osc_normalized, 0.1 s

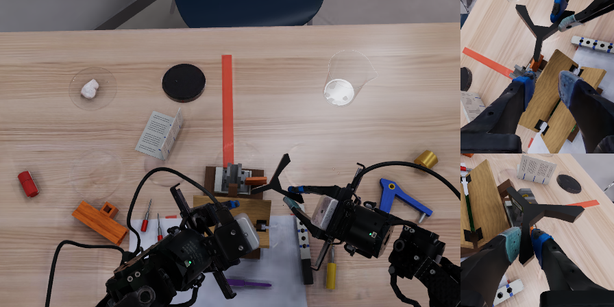R 306 -94 109, 52 78 -34, 85 -44 30, 9. L 270 -16 148, 56 -61 -56, -83 -43 -36, 21. Camera 125 2 814, 33 -1 -94, -3 -100 0

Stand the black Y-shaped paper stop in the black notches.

[-0.012, 0.021, 0.013, -0.006, -0.012, 0.045, 1.00, 0.000, 0.000, 0.000, 0.000, 0.000, 0.000, 0.56]
